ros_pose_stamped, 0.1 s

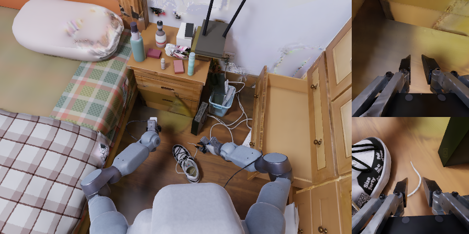R 539 -141 54, 42 50 -75, 75 -66 -1, 27. L 659 133 150, 67 -3 -74, -4 -100 0, 19. Camera 27 38 1448, 47 -3 -88, -5 -100 1
right_pose: {position: {x: 0.5393, y: -0.1412, z: 0.0544}, orientation: {x: -0.853, y: -0.386, z: -0.317, w: 0.152}}
right_gripper: {position: 0.0265}
left_pose: {position: {x: 0.6595, y: 0.1325, z: 0.1505}, orientation: {x: 0.932, y: -0.018, z: 0.361, w: 0.008}}
left_gripper: {position: 0.0194}

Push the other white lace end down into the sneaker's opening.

right_pose: {position: {x: 0.5455, y: -0.1442, z: 0.0474}, orientation: {x: -0.850, y: -0.390, z: -0.320, w: 0.151}}
right_gripper: {position: 0.0270}
left_pose: {position: {x: 0.6597, y: 0.1326, z: 0.1507}, orientation: {x: 0.932, y: -0.018, z: 0.361, w: 0.007}}
left_gripper: {position: 0.0198}
